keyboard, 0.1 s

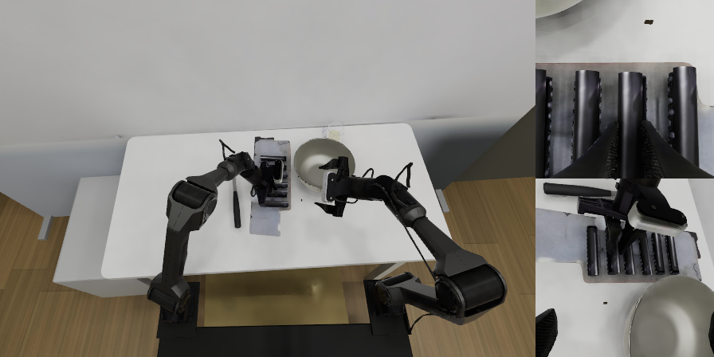R 149 787 417, -59 69 42, 13 -43 89, 99. L 13 975 495, 49 87 -1, -3 0 -100, 18. Camera 1007, -1 87 49, 100 1 0

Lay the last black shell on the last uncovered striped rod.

L> r1 x4
